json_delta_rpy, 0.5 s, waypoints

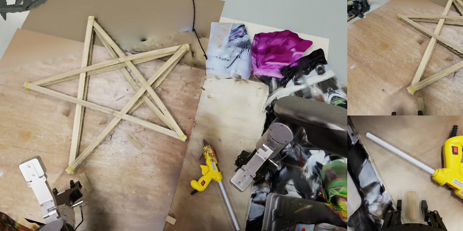R 297 -265 26, -18 29 -94, 85 52 0, 36. L 381 224 100, 61 10 -79, 17 -99 1, 40. Camera 169 -12 987, 35 -10 -93, -28 -96 0

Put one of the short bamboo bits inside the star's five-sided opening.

{"right": {"position": {"x": 0.7, "y": 2.0, "z": -6.8}, "rotation": {"roll": 0.0, "pitch": -0.2, "yaw": 0.0}}, "left": {"position": {"x": -0.1, "y": 0.0, "z": -0.2}, "rotation": {"roll": 0.0, "pitch": 0.1, "yaw": 0.0}}}
